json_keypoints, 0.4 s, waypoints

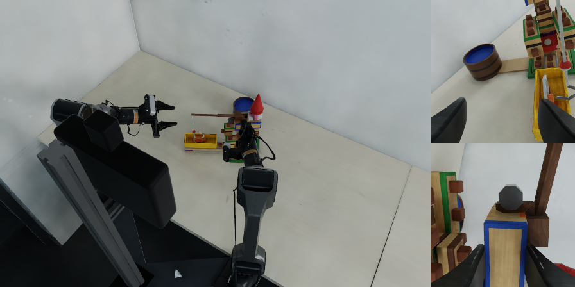R 407 -50 193, 78 63 -9, 6 6 100, 32. L 326 212 176, 72 -61 -32, -69 -62 -37, 57. Camera -346 -411 1176, 51 33 -79, 53 -85 -1
{"right": {"points": [313.9, -125.5, 203.2, 405.2, -51.8, 167.2, 408.5, -48.9, 218.5]}, "left": {"points": [239.8, 285.7, 214.3, 299.5, 188.0, 161.5, 353.1, 235.9, 190.3]}}

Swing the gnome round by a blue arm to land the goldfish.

{"right": {"points": [336.9, -151.7, 203.5, 409.9, -59.6, 170.2, 412.3, -56.4, 216.0]}, "left": {"points": [239.7, 285.7, 214.4, 299.3, 187.7, 161.5, 353.3, 236.0, 190.6]}}
